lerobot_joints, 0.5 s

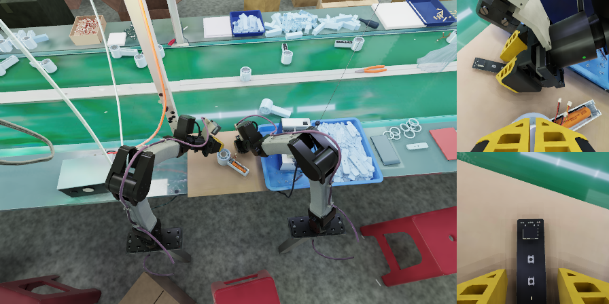R joints 35 113 60 1 9 10, 395 -66 18, 58 22 -78, 36 -93 1, 33. L joints -24 104 57 0 46 11, 339 31 105, 14 -85 -50, -85 -37 38, 0. Camera -171 28 962, 48 -3 -88, -8 -100 -2
{"right_j1.pos": 34.9, "right_j2.pos": 113.4, "right_j3.pos": 59.8, "right_j4.pos": 1.4, "right_j5.pos": 8.6, "right_j6.pos": 10.5, "right_grip.pos": 35, "left_j1.pos": -23.8, "left_j2.pos": 103.6, "left_j3.pos": 56.7, "left_j4.pos": 0.4, "left_j5.pos": 46.2, "left_j6.pos": 11.4, "left_grip.pos": 0}

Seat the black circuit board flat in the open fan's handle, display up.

{"right_j1.pos": 35.0, "right_j2.pos": 113.0, "right_j3.pos": 59.3, "right_j4.pos": 1.5, "right_j5.pos": 8.6, "right_j6.pos": 10.5, "right_grip.pos": 12, "left_j1.pos": -23.6, "left_j2.pos": 101.7, "left_j3.pos": 56.2, "left_j4.pos": -4.2, "left_j5.pos": 44.6, "left_j6.pos": 13.8, "left_grip.pos": 0}
